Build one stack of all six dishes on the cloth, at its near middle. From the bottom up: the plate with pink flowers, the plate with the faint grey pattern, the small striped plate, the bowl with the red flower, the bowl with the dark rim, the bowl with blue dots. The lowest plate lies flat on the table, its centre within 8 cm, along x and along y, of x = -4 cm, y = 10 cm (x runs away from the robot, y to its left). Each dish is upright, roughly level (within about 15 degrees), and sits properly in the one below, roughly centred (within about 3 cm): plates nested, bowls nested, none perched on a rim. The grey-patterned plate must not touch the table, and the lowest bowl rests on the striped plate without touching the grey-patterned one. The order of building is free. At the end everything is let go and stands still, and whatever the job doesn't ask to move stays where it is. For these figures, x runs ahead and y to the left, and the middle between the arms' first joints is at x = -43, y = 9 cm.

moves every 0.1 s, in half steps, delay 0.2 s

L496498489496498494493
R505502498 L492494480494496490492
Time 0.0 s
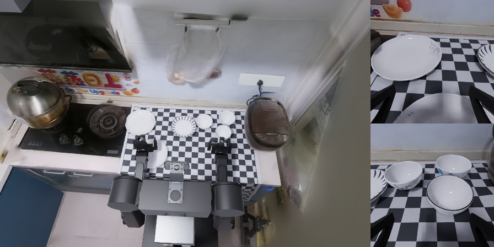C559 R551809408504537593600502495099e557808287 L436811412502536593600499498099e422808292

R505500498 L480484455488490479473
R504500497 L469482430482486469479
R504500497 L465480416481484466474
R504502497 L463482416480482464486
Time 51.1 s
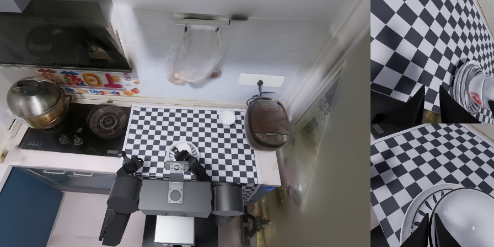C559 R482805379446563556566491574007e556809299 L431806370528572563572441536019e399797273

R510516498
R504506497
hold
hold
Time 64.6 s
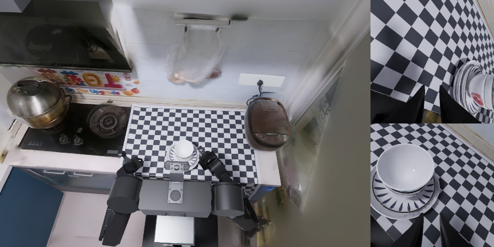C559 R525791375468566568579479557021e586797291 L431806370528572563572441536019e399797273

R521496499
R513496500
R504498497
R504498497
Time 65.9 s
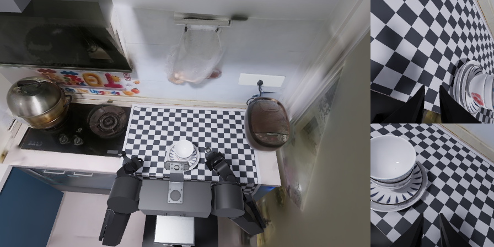C559 R531791374471566570582479554021e590794286 L431806370528572563572441536019e399797273

hold
hold
hold
hold
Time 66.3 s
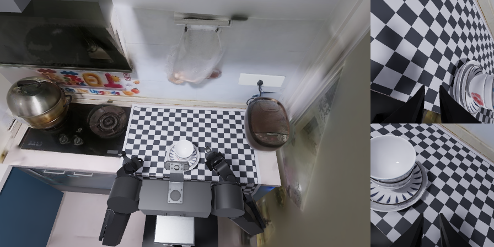C559 R531791374471566570582479554021e590794286 L431806370528572563572441536019e399797273

hold
hold
hold
hold
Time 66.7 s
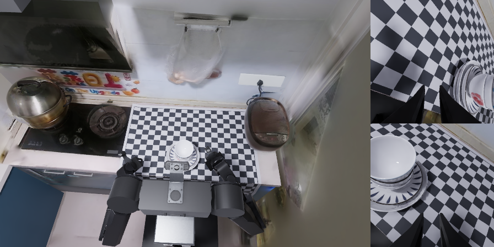C559 R531791374471566570582479554021e590794286 L431806370528572563572441536019e399797273

done
